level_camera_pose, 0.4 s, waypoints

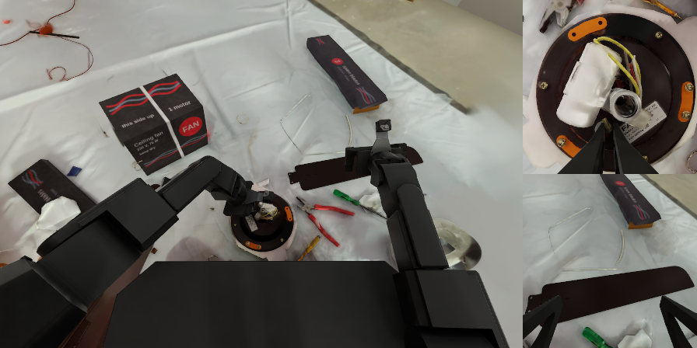R 300 524 382, 8 56 82, 99 -14 0, 99. L -23 662 255, 39 92 -8, -20 0 -98, 8. Base. Camera 752, 1 87 50, 100 -1 0
R575631346508556582599486500099 L494665314539592492480500402008 B500500500

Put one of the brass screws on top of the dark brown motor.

L494665314538592491480499402002
